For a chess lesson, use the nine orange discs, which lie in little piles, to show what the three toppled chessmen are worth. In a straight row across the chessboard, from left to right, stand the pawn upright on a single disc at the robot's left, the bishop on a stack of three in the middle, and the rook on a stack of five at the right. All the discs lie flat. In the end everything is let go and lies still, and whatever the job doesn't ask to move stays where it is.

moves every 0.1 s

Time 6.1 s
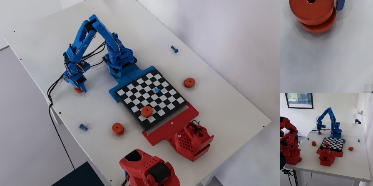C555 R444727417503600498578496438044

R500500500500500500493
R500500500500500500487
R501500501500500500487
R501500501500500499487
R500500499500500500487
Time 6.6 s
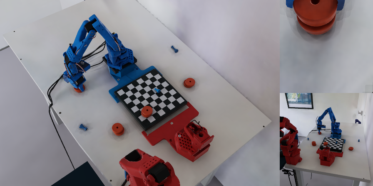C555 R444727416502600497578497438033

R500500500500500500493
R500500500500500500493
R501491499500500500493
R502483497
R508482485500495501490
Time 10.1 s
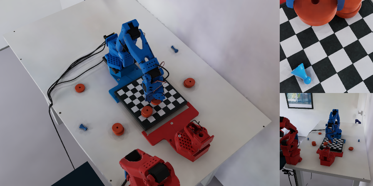C555 R515716394502600498600498508032

R513501505500497500490
R509501504
R506503502
R504506502500499500490
R504506502
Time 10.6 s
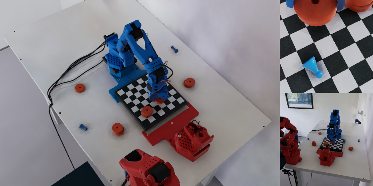C555 R517717396501600500599499511032

R504506502
R504507502
R503506502499499500490
R502503502
R502501501
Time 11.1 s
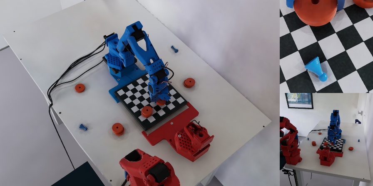C555 R519719396502600498599498512032

R502500501
hold
hold
hold
hold
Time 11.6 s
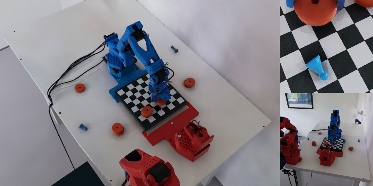C555 R519720396502600499599499512032

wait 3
R499503498
R499505496501501501490
R499506495
R500505496
R499506498
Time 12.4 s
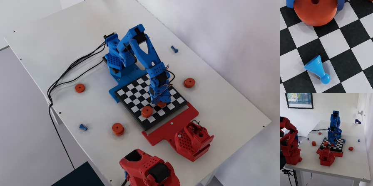C555 R519723396500600501599500512032

R499505498
R499502498
R499501498
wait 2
R499501499
R498500499
hold
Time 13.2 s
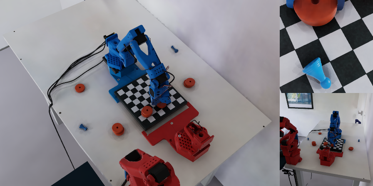C555 R519723396501600500599499512032

hold
hold
hold
R499500500500500500514
R499500500500500500513
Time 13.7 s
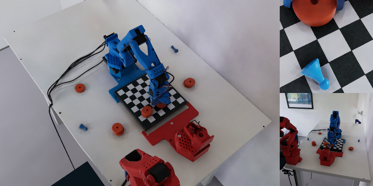C555 R519723395501600500599499511038

R499500500500500500509
hold
R499493499
R499487500
R496474498
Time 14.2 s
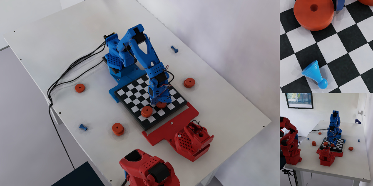C555 R518720395501600500599499511043

R493465496500502500500
R482476490499506500500
R472491487500508500500
R469496488501508500500
R469498492500508500500
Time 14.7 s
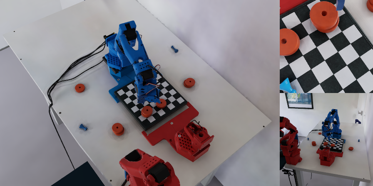C555 R506712389501600499600499500043

R467501494500509500500
R467503495501508500500
R468502498501508500500
R467502500500509500500
R466503501500509500500
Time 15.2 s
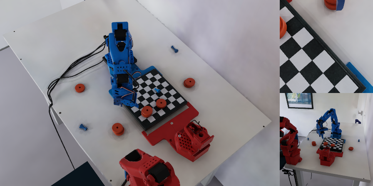C555 R488713387502600501599499484043

R467502504500509500500
R467503507500509500500
R468503508500508500500
R469502511500508500500
R470502514500509500500
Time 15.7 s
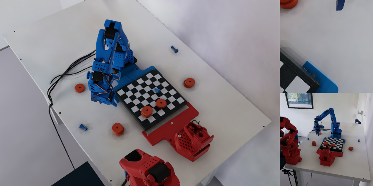C555 R471715391503600501595498468043

R471502515500509500500
R472503518500509500500
R473503520500510500500
R474502521500510500500
R476502523500509500500
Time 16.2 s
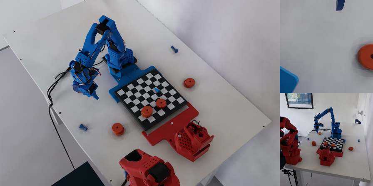C555 R455716401504600500588497452043

R478503525500510500500
R480503526500510500500
R489501514500505500500
R493502513500504500500
R492504517500505500500
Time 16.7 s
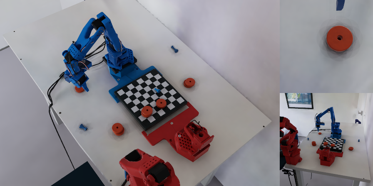C555 R447718411504600499581496441043

R492504517500506500500
R494503513500504500500
R495503512500503500500
R498502508
R500504504500502499500
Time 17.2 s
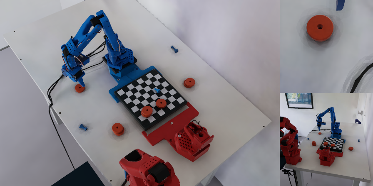C555 R444719417503600498577497436043

R500506503
R500507503
R500507503
R500507504500501499500
R500506503
